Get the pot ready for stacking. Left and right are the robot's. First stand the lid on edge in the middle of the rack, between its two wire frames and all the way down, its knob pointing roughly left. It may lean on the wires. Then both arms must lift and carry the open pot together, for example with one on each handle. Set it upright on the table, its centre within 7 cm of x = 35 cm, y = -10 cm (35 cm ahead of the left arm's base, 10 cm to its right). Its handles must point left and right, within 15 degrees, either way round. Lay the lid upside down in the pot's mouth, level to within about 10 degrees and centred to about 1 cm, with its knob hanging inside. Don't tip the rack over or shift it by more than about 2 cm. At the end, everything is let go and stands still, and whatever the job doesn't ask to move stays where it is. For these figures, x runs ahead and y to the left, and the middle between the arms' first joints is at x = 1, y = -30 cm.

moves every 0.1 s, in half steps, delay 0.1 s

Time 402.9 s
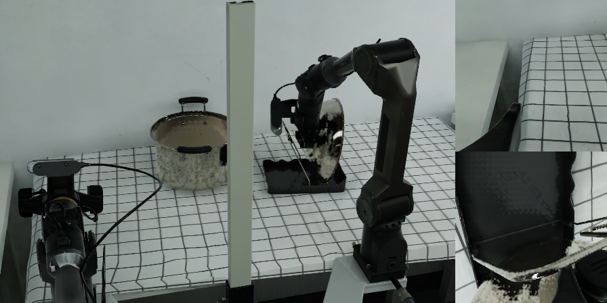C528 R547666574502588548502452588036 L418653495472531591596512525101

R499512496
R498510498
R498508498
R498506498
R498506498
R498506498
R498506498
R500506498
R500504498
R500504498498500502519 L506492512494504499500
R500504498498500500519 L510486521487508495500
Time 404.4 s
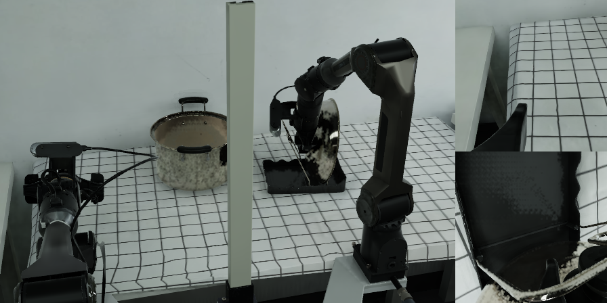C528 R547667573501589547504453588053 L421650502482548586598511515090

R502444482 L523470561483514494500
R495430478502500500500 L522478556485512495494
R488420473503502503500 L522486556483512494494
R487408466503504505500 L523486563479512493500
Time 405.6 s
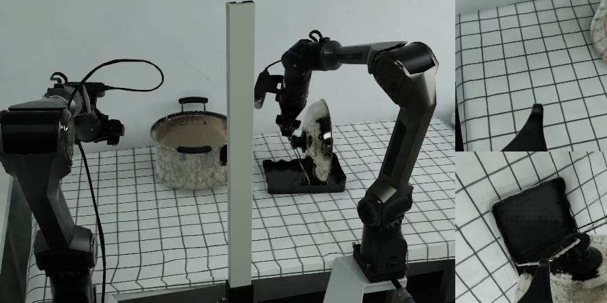C528 R534647560498588547532456584064 L431643534503574567600502494072

R447470472509528523505 L534500575483514494494
R450472474508526520500 L534502569483514494500
R448474474508528520506 L536504570485514495494
R447476474507528522505 L537506572485514493494
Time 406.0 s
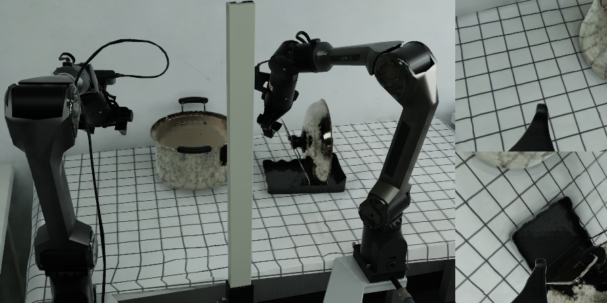C528 R525645555495586550550458576071 L435643545509580560599498488064

R450480476506526520500 L536506568487514493500
R448484476508526520505 L536508570487514493494
R446484476508528520505 L539510572485516493494
R450484478508526520500 L536510566487514493500
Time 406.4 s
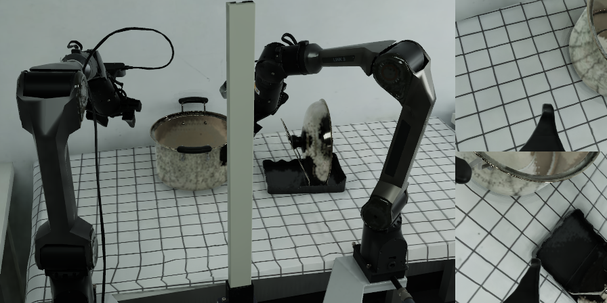C528 R516644550492584553565464567077 L439645558515583553598494482056

R450484478508528520505 L538514566487516493494
R448484478508528520505 L540518568487516493494
R451486479508526520500 L539516564489516493500
R451488481508526520506 L541522565489516493494
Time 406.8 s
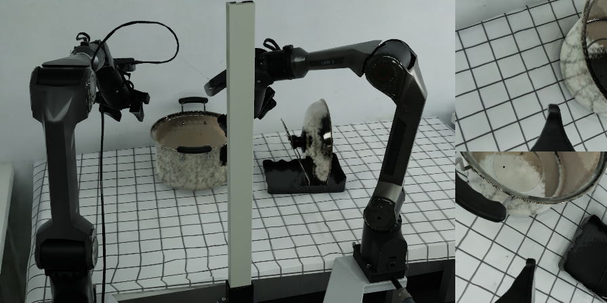C528 R507643546491582557579471555082 L444648570521586546596490476051

R449490480510528521505 L543524565492516492495
R453490483508526518500 L540524560492514492500
R454496487510528519505 L540528558492514492494
R453500491510530521505 L542532561492516492494
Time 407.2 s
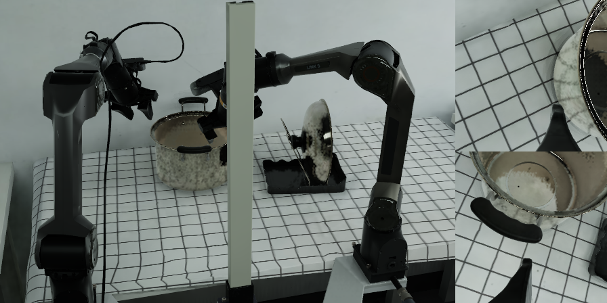C528 R498644542490579560588479542089 L448653581527587541594485470044

R457500492510528519500 L541530554494516492500
R456506496512528519505 L532520532495512495500
R459508501512528519505 L523508509497508495500
R462508504513526517500 L516496500
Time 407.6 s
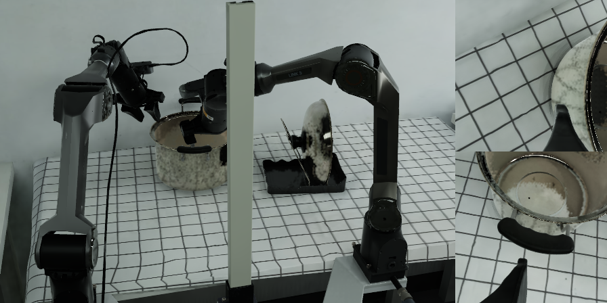C528 R489648541492575565596489524095 L451658588531588537592482466041

R476500505510518510500 L515492499
R481496504510514508505 L513494499
R483496504510512508505 L513496497
R483496504508512508500 L511498496
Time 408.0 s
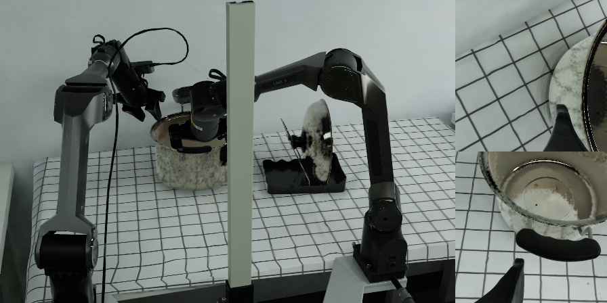C528 R485650541493573568598494516100 L452657588532587537592481466041

R485496505509512506500 L509498498
R487494505509510506500 L504498499
R488494506509510504500
R489494504509510504500
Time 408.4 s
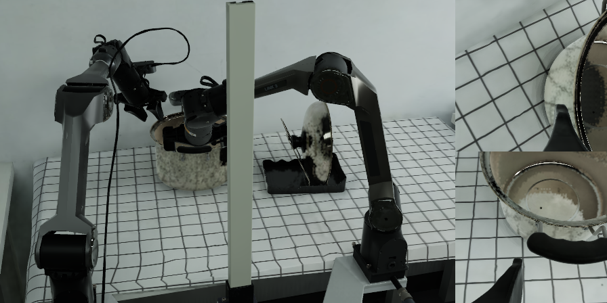C528 R483652541495572569599498510100 L453657588533587536591480465041

R489492504507508504500
R495488503506504501500
R499484504506502501500
R501482504506500499500
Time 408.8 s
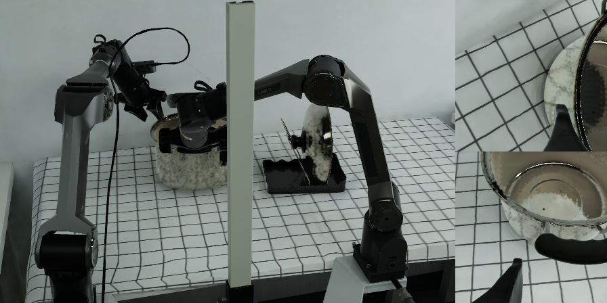C528 R481654541496571570600500507100 L453657588533587536591480465041

R501482504506500499500
R502484502506500499500
R502486502
R500490502
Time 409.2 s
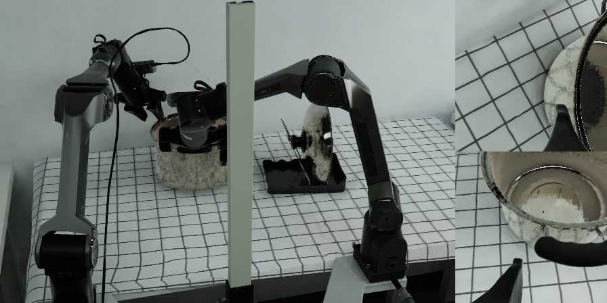C528 R482653542496570571600499506100 L453657588533587536591480465041

R500492500
R500494500
hold
hold
